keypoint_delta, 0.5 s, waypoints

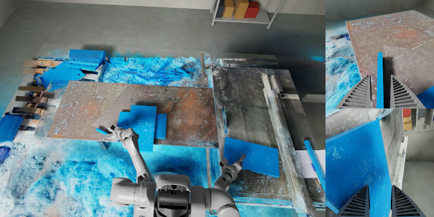R 605 1394 439, 67 40 63, 29 -92 28, 50. L -408 1386 628, -66 67 34, 46 0 89, 42. Camera 1459, 1 85 53, 100 -1 0

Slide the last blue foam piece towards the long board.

R441507496495509496501503500 L500500500502501504498501496
